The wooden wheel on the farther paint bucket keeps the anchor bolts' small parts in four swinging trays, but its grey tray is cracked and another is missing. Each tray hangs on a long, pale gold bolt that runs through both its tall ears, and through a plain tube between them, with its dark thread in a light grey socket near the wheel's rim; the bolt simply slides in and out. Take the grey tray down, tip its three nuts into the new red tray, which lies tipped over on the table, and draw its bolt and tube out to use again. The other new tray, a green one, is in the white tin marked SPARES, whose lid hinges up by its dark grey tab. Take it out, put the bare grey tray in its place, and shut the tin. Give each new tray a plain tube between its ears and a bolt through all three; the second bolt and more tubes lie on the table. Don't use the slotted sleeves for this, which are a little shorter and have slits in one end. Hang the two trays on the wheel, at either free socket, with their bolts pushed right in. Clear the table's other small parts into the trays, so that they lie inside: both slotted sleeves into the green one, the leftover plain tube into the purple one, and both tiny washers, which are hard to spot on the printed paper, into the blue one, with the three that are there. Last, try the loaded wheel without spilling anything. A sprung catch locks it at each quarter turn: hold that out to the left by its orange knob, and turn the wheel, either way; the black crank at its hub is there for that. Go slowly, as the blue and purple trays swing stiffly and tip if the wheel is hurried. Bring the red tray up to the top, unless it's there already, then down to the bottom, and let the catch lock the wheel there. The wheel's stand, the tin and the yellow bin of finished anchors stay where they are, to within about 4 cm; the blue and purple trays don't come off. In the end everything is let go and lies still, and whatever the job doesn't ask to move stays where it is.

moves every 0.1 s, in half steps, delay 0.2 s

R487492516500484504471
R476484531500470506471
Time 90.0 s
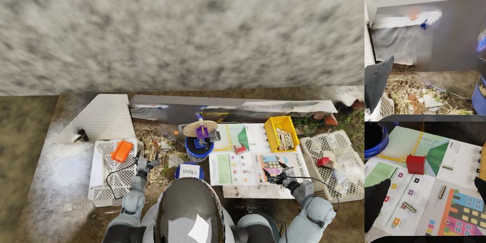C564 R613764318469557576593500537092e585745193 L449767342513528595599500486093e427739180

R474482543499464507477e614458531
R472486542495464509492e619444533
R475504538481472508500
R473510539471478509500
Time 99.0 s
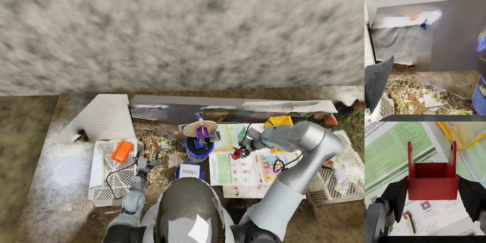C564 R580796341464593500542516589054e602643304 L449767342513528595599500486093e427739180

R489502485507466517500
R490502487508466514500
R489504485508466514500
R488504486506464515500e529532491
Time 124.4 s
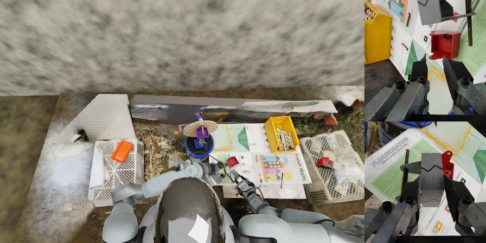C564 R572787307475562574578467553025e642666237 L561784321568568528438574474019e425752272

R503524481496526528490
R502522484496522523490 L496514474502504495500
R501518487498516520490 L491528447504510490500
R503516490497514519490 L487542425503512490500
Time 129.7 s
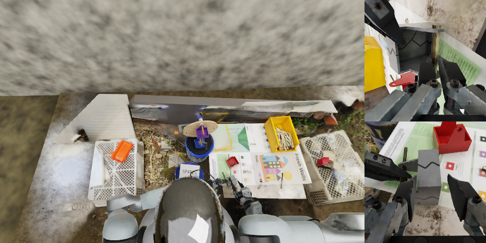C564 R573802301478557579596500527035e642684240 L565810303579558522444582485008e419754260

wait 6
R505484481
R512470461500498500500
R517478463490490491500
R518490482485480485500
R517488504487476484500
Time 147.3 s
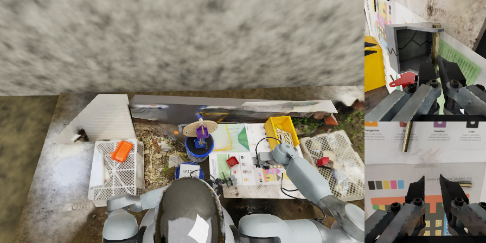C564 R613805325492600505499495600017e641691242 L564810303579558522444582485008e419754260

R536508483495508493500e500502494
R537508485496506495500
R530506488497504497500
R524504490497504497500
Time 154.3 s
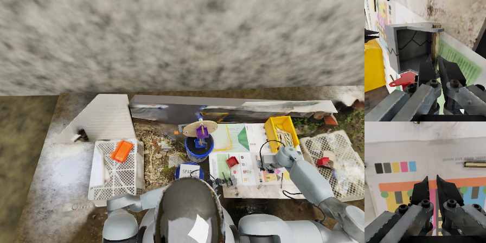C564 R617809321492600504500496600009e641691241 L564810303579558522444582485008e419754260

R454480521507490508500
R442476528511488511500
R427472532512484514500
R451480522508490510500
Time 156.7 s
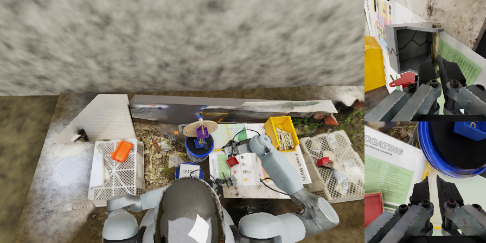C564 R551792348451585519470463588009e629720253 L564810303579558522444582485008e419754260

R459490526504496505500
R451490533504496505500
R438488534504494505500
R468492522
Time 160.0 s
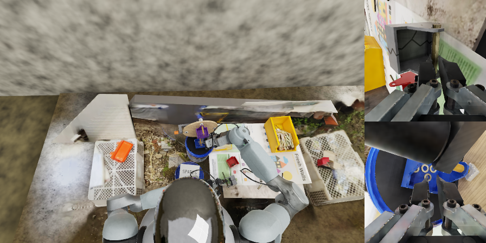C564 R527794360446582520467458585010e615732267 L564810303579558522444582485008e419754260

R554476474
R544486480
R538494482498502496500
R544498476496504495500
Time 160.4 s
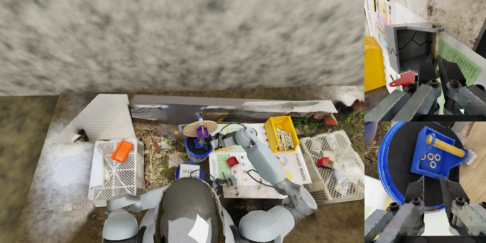C564 R535789357446581521468457584018e620728263 L564810303579558522444582485008e419754260

R564506472493508492500
R567514468492510490500
R566518466491510489500
R540512477493506494500
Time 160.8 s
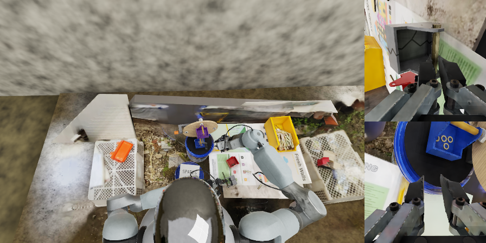C564 R545789353450584520470461587018e625724259 L564810303579558522444582485008e419754260

R541510479493506494500
R554514474493510492500
R569518468491512489500
R540512477495506493500
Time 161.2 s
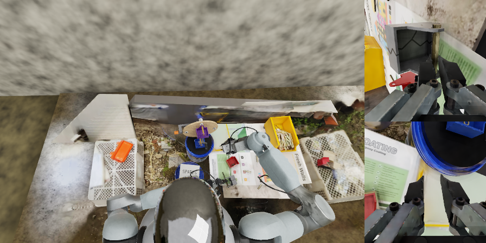C564 R557792348457588519474468591018e629719254 L564810303579558522444582485008e419754260

R539510480495506493500e509490479
R552512474493510492500e512484476
R570516469491512489500
R543512478495506493500
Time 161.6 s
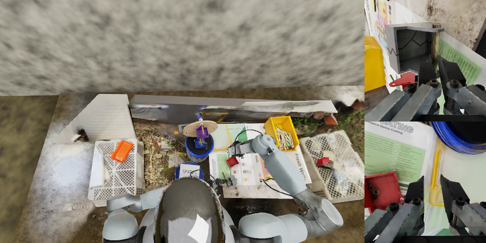C564 R566794344463591518477472593018e632715250 L564810303579558522444582485008e419754260

R540512477495506493500
R551514473493510492500
R568516470491512489500
R542512481495506493500
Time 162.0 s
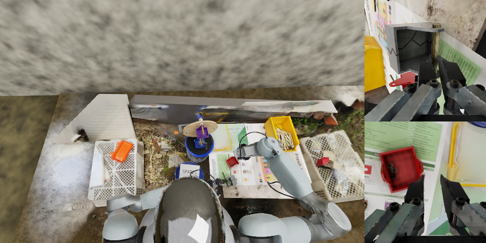C564 R576797340469594516481478596018e635711246 L564810303579558522444582485008e419754260

R544512480493508494500
R556514473493510492500
R573518468491512489500
R546512479495508493500
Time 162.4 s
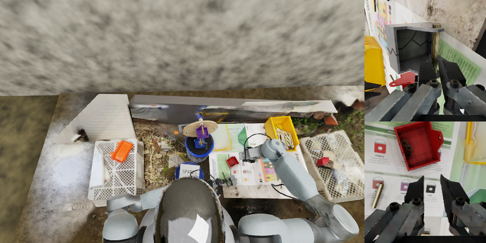C564 R588799335477596513487484598018e637705244 L564810303579558522444582485008e419754260

R544512480495508493500
R557514475492510490500
R571518469491512489500e505484487
R546514479493508494500
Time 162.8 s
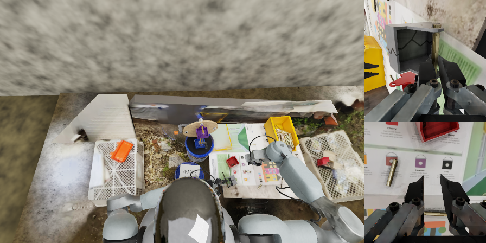C564 R599802330484598510492488599018e639701241 L564810303579558522444582485008e419754260

R547514477493508494500
R557514475492510490500
R568516470491512489500
R545514477495508493500
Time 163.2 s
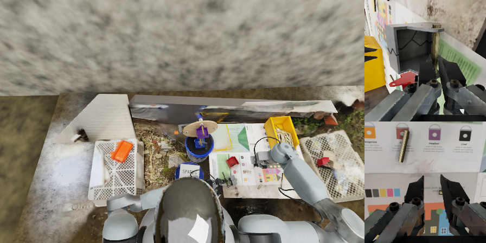C564 R609804326490599507498493600018e640698240 L564810303579558522444582485008e419754260

R537512480496506495500
R536510481493506494500
R536510483495506493500
R529510486496506495500
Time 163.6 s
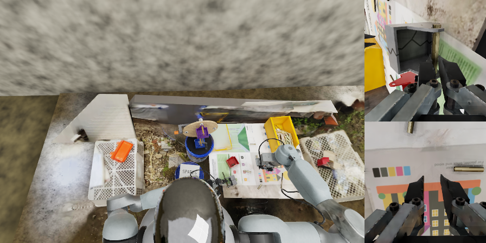C564 R618806323495600503502497600018e640695239 L564810303579558522444582485008e419754260

R523508486497504497500
R518506486
R515506489497502499500
R513506490497504497500e499506498
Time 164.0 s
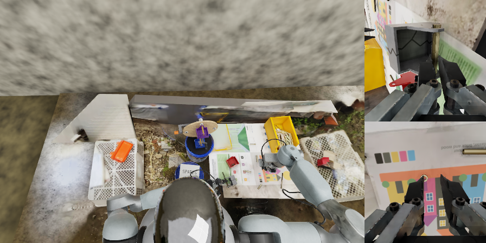C564 R622807321497600502505498600018e640695239 L564810303579558522444582485008e419754260

R510506494
R508506493
R512504493497502499500
R510502494
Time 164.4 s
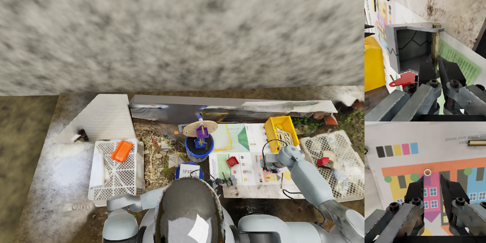C564 R624808320499600501506499600018e640694238 L564810303579558522444582485008e419754260

R506502498
hold
hold
hold
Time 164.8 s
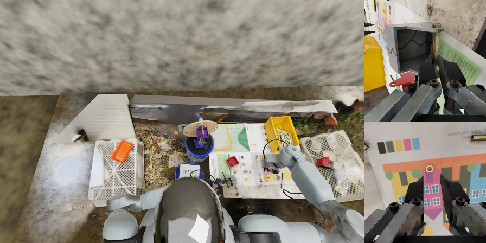C564 R626808319499600500507500600018e640695238 L564810303579558522444582485008e419754260

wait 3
R499516498
R499526498
R497528499
R499522503
R499514503
R500510500
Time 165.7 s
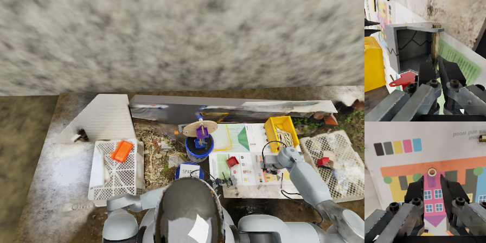C564 R626813319499600500507500600018e640698239 L564810303579558522444582485008e419754260

R501510502
R501512502
R499512503
R501506502
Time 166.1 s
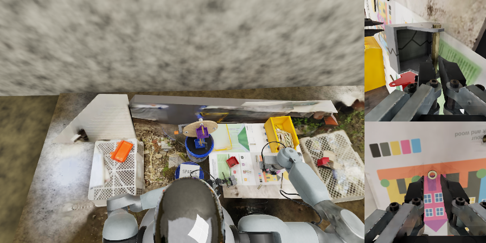C564 R625816318499600500507500600018e639700239 L564810303579558522444582485008e419754260

R501506502
R501508502
R500506500
R499506498
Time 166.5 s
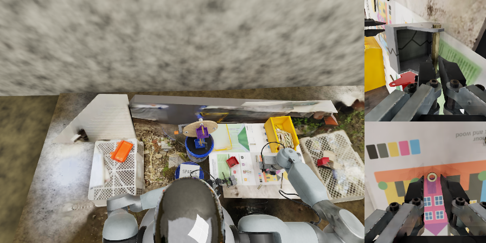C564 R626816319499600500507500600018e639701239 L564810303579558522444582485008e419754260

R499506498
R499506498
R499506498
R499506498
R499506498
R499506498
R499506498
R499506498
R499506498
R499506498
R499506498
R499506498500500500490
R499506498500500500490
R498506496500500500493
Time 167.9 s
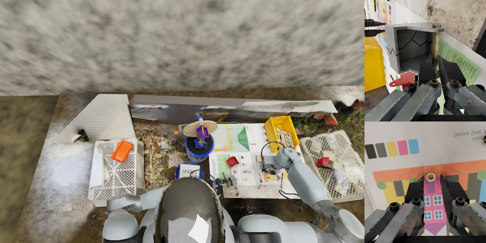C564 R626816319499600500507500600016e639701239 L564810303579558522444582485008e419754260

R498504494
R498504494
R498504494
R498504496
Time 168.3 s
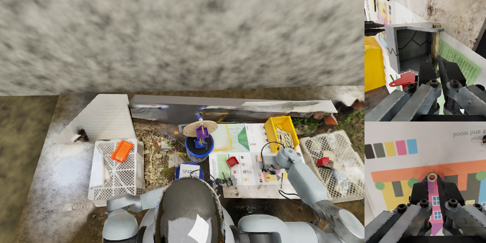C564 R626817319499600501507499600010e639701239 L564810303579558522444582485008e419754260

R498504496
R498504494
R498504494
R498504496
R498504496
R498504494
R498504494
R498504496
R498504496
R498504494
R498504494
R498504496
R494480496
R490456497
R472452511505492507500
R453464523508488510500
R437476521509486511500
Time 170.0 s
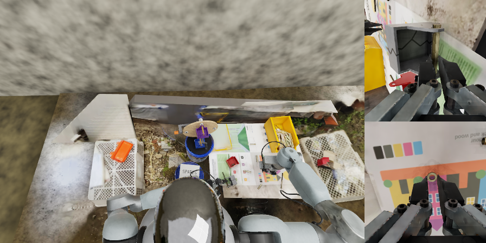C564 R624811320498600501506499600010e640698238 L564810303579558522444582485008e419754260

R429474527511486515500
R428474529512484514500
R456482520507490508500
R453482517506490510500
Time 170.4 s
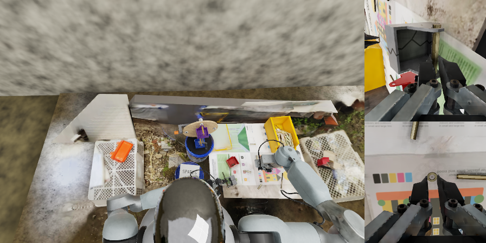C564 R612807323489599506498494600010e640696238 L564810303579558522444582485008e419754260

R440478522510488513500
R426472530512486514500
R450482520508490510500e494522496
R450482520508490510500e492526497
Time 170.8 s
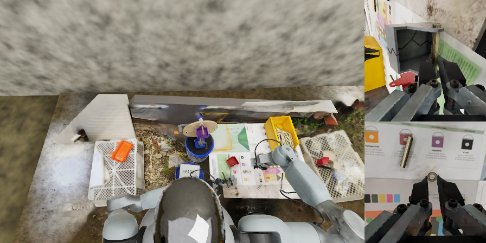C564 R600804327480597511489487599010e640698238 L564810303579558522444582485008e419754260

R442478522509488511500
R428474525511484515500
R454480521508490510500
R454482521507492508500
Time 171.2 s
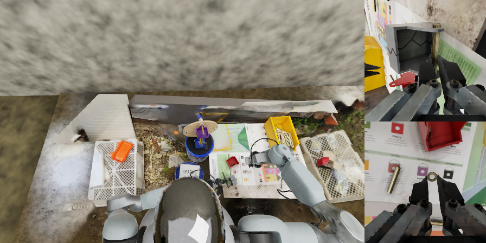C564 R589800331471595514482480596010e638703238 L564810303579558522444582485008e419754260

R440478527508490510500
R426476530510486513500
R452484520506490509500
R456486520505492507500
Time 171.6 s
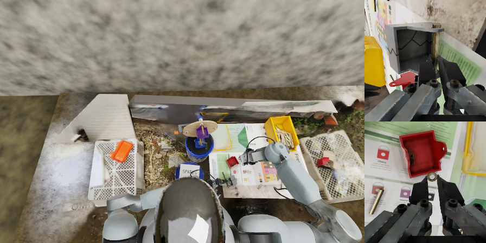C564 R579797336464592517478474594010e636708240 L564810303579558522444582485008e419754260

R444484527507492508500
R431482532508490510500
R454486519505492507500e481536512
R455486523505494507500e478536515
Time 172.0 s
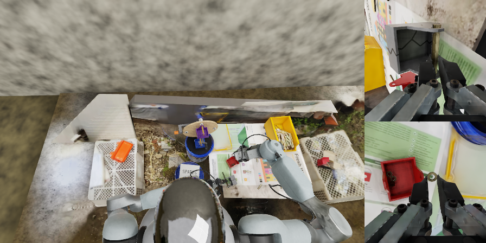C564 R568795340458589518474469591010e633714243 L564810303579558522444582485008e419754260

R447486530505494507500
R433484536506492509500
R458490524504496505500
R458490524504496505500
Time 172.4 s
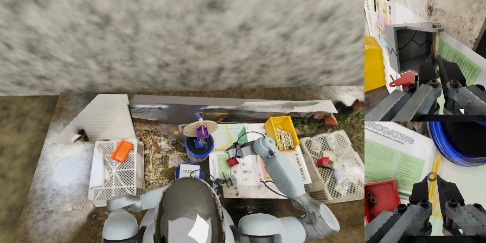C564 R557793345453586519471465589010e629721248 L564810303579558522444582485008e419754260

R447490530504494505500
R430486535505492507500
R458490524503496503500
R458492524504496505500
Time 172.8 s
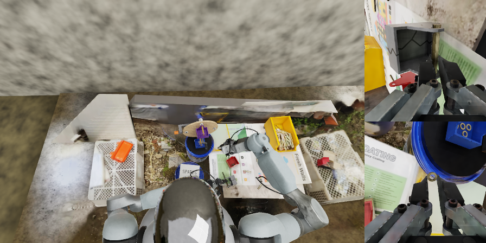C564 R547791350449584519469462587010e624727253 L564810303579558522444582485008e419754260

R449492529504496505500
R439490531504494505500
R467492520
R476502514e493500520
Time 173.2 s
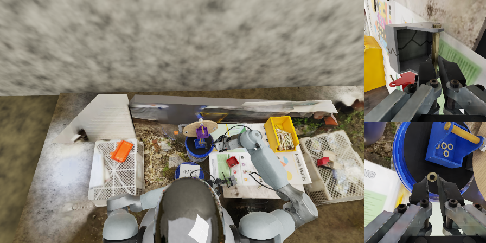C564 R537790355446582519467458585010e619731259 L564810303579558522444582485008e419754260

R476508514e492500518
R469506515
R476504514501500502500
R483502511
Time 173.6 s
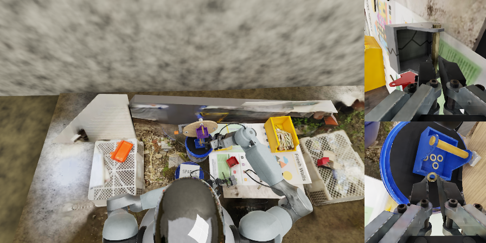C564 R532791357446582519467458585010e616732263 L564810303579558522444582485008e419754260

R489506509
R490506508
R491506506
R494504507
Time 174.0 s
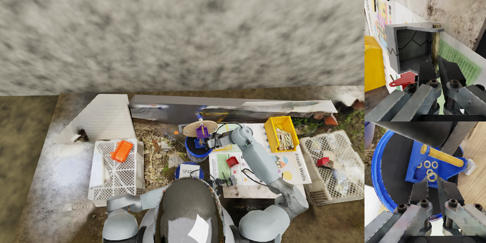C564 R529792359445582519467458585010e614734266 L564810303579558522444582485008e419754260

R494504507
R492504507
R493504505e502494506
R497500503e506492504
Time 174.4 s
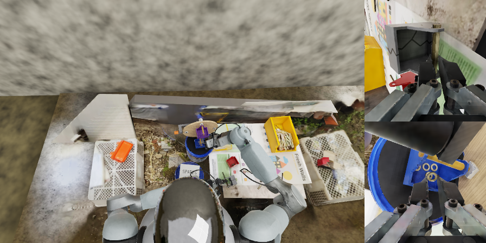C564 R527794359445582519467458585010e613735266 L564810303579558522444582485008e419754260

R503498503
R503498503
R502498504
hold
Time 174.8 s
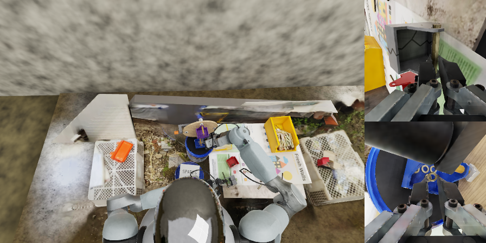C564 R527794360446582519467458585010e613734267 L564810303579558522444582485008e419754260

R501496502
R501496502
R501496502
R501496502
R501496502
R501496502
R501496502
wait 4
R500500500502500499508
R500500500500500500508
R502502499500500500506
hold
hold
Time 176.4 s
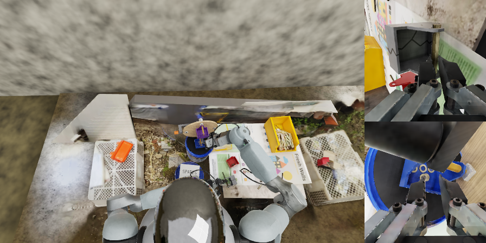C564 R526793360445581520467457584017e613734267 L564810303579558522444582485008e419754260

R501504497
R501504497
hold
hold
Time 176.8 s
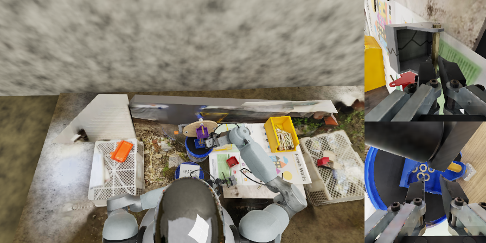C564 R527794360445581520467457584017e614734267 L564810303579558522444582485008e419754260

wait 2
R507492497
R515480494
R537474485
R555472475
R546484479
R542490476497504503500
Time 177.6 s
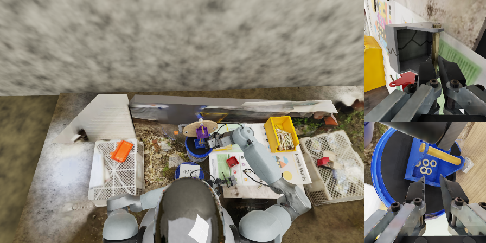C564 R534790357445581520468457584017e617731263 L564810303579558522444582485008e419754260

R548494465491508506500
R548500476493508503500
R544500476493508505500
R551502466490512508500
